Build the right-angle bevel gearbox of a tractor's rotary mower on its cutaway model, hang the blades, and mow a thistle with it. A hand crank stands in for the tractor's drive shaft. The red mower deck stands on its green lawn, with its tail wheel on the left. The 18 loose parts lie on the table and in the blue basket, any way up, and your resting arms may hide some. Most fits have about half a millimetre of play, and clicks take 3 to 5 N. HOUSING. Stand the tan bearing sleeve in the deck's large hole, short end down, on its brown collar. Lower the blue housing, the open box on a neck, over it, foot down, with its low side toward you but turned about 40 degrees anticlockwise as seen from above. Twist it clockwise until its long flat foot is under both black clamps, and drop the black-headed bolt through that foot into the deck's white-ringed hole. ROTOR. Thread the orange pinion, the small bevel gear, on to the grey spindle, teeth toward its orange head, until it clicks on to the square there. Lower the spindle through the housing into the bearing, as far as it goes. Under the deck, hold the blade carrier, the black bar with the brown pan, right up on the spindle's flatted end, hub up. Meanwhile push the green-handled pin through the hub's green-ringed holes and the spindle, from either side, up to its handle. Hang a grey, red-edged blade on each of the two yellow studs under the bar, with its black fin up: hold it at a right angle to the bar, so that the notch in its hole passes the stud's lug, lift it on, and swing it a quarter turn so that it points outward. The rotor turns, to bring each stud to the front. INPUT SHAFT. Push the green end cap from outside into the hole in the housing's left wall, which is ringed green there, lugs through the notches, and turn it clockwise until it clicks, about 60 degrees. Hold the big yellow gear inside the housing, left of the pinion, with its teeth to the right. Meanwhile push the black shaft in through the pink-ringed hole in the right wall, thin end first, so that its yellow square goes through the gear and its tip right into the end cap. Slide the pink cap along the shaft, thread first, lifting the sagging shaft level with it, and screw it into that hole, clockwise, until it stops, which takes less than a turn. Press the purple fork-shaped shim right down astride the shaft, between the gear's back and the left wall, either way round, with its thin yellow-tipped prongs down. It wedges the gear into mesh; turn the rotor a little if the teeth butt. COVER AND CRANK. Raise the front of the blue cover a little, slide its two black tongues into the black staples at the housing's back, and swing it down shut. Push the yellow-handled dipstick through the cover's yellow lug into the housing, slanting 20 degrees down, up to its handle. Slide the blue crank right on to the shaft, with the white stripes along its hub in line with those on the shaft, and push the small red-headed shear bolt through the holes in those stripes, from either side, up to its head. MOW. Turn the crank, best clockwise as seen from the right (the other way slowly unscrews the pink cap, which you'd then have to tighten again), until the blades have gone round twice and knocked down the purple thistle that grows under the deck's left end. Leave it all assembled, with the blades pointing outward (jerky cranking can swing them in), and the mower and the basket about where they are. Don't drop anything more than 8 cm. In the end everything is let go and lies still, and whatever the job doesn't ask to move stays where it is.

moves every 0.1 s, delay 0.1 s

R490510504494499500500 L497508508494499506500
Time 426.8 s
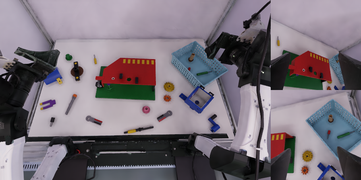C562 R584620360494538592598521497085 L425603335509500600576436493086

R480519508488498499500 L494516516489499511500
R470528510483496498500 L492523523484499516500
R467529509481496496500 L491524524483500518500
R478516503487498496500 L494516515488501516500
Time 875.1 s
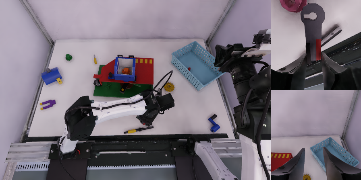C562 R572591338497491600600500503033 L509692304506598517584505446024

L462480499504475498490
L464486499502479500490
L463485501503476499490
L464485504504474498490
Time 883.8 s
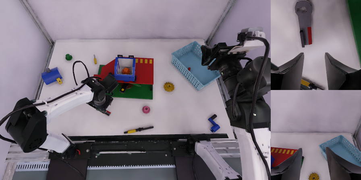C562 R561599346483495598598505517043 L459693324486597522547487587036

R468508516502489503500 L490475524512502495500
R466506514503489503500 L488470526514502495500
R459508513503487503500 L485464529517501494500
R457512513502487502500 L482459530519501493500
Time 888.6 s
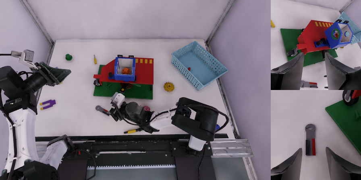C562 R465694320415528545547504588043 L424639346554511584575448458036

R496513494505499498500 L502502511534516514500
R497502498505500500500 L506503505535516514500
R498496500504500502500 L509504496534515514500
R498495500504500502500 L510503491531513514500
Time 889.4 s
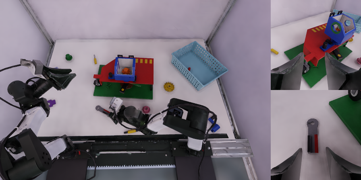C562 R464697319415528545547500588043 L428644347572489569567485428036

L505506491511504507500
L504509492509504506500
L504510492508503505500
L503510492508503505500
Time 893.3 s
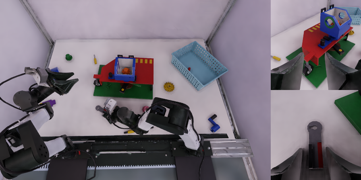C562 R456706322415528545547500588043 L431647343576487563564499423036

R499498502
R499498501
R499498500
R499498500
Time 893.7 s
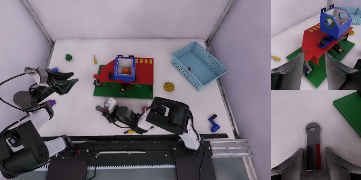C562 R456706323416528546548500588043 L431647343576487563564499423036

R499498500
R499498500
R499498500
R499498500
R499498500
hold
R500499500501500501460
R500499500501500501460
R500499500501500500468
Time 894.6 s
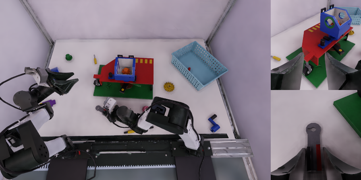C562 R456706323415528545547500588023 L431647343576487563564499423036

R500499500501500500478
R500499500500500501478
R500499500500499501478
hold
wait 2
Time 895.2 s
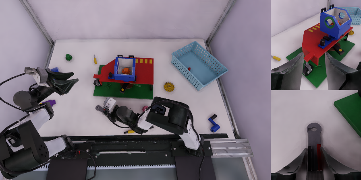C562 R456706322415528545547501588023 L431647343576487563564499423036

hold
hold
hold
R501502499
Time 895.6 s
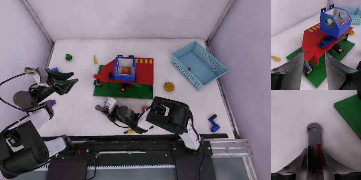C562 R455705323415527545547501588023 L431647343576487563564499423036

R501502499
R501502499
R501502499
R501502499
R501502499
R501502499
R501502499
R501502499
R501502499
R501502499
R501502499
R501502500
R502502500
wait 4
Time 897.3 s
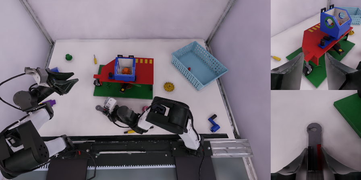C562 R456706323415527545547501588023 L431647343576487563564499423036

hold
R502486500501500498490 L509508506499499499500
R505472500502499496490 L519517511499498498500
R517470504501498495490 L529526512496498498500
R528469509501497496490 L533531512495498499500
R534477513501497497490 L529532512495496501500
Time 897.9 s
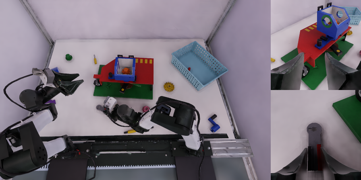C562 R459700323415529544545499589023 L438653344578487562562496421036

R537490514500497497490 L527534509495496503500
R535494510500496498490 L527537506494496505500
R530491507500495500490 L526537503494497506500
R530487506501495502490 L525539500493498508500
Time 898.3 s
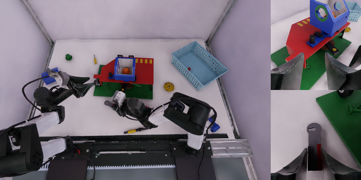C562 R472700329416533544546499589023 L448662345578493562562493422036

R529484505501494503490 L525541496493499510500
R525485503501494503490 L521537496494499510500
R526484501502494504490 L520538492495500511500
R527484500503494504490 L519538490496501512500
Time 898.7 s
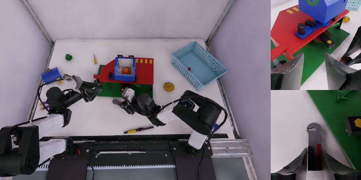C562 R482700331416534541544501590023 L455672343578503562562492422036

R531485497503493504490 L518538488496502513500
R530484497504493505490 L517537487496503513500
R517483497505494505490 L510526492498501510500
R514484498505493505490 L508523493498501509500
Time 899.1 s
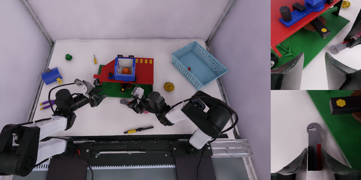C562 R494700331415534539543503590023 L460682338579515560561495421036

R512486500505493505490 L506519494499501508500
R511487501505494504490 L507515494500502506500
R505488506505496504490 L505511495500502505500
R496488508505496503490 L504507497500502503500
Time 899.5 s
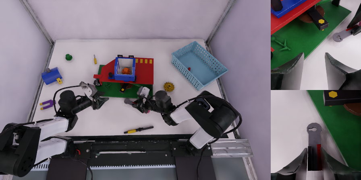C562 R498700332413533538541503591023 L461686337578520560562497421036

R493489509505496503490 L504503499
R493491511504497503490 L505501499
R492492514504498503490 L505500499502503501500
R490490516504498503490 L505499499502503501500
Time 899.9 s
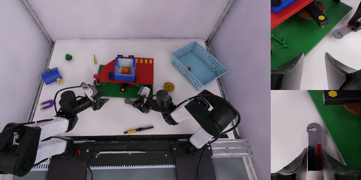C562 R498701332412532536539503592023 L461687337577522560562497421036

R489488517505498503490 L505499500
R489487516505498503490 L504498500
R491488513504498503490 L502497501
R492489510504498503490 L501495502
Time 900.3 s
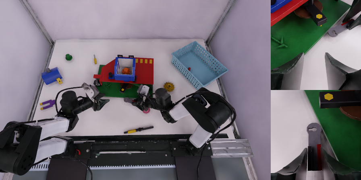C562 R497701335412531535538502592023 L462688336578523558560498420036

R493489509504498502490 L501495502
R493489508504499502490 L501495502
R493488508504499502490 L501495502
R494489508504499502490 L501495502
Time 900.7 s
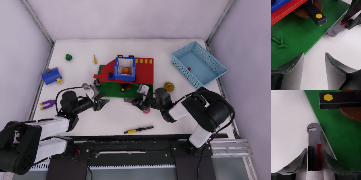C562 R496700335412531535538502593023 L462688336578523558560498420036

R494490507503499502490 L501495502
R497493504 L501496502
R499497501 L501496502
L500497501
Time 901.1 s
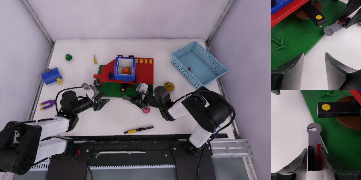C562 R495698337411529535537500593023 L462687336578522558560499420036

hold
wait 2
R499501503498500501490
R497503507495501501490
R495504511495500501490
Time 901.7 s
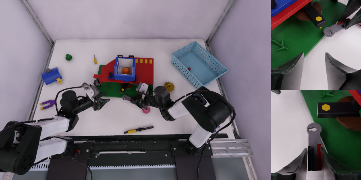C562 R495697338411528535537500593023 L462687336579522558560499420036

R495507512494500501490
R496509509494500500490
R497509506495500500490
R497506505496500500490
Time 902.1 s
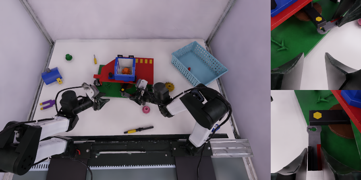C562 R493697342410527535537501593023 L462687337579521558560499420036

R497505504496500500490
R498502504497500500490
R499500503497500500490
R499502500497500499490
